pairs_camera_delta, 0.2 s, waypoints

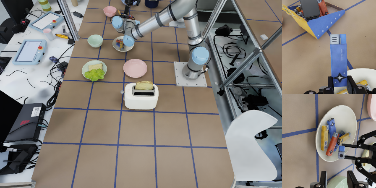R -144 -672 1314, -31 90 31, 6 34 -94, 34. L -164 -553 1323, 0 -19 98, 88 47 9, 24. Camera 999, 5 -49 -87

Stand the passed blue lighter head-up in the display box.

R: position x=-2 y=+6 z=-2 rotation rx=-1.4 ry=+0.7 rz=+0.1 grip=+1 | L: position x=+2 y=-3 z=-4 rotation rx=+1.8 ry=+1.0 rz=-8.9 grip=-24
